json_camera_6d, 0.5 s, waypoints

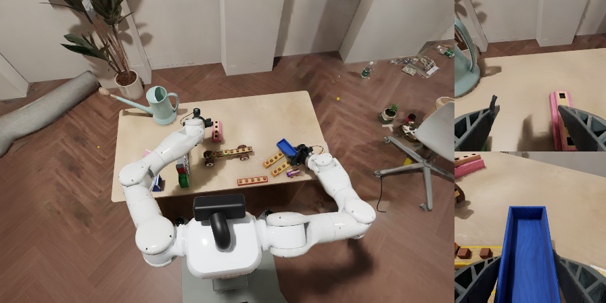R 339 5 1391, -44 -25 86, 80 -55 25, 52. L -144 -160 1366, 1 -30 96, 100 -2 -1, 69. Camera 1304, -2 -46 -89
{"right": {"position": [0.339, 0.005, 1.391], "rotation": [-0.410, -0.796, -0.446, 0.798, -0.550, 0.248], "gripper": 0.052}, "left": {"position": [-0.144, -0.160, 1.366], "rotation": [-0.019, -0.955, -0.296, 1.000, -0.015, -0.013], "gripper": 0.069}}

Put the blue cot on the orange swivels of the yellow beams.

{"right": {"position": [0.342, 0.021, 1.402], "rotation": [-0.417, -0.806, -0.420, 0.796, -0.547, 0.259], "gripper": 0.012}, "left": {"position": [-0.144, -0.160, 1.366], "rotation": [-0.020, -0.955, -0.296, 1.000, -0.017, -0.013], "gripper": 0.069}}
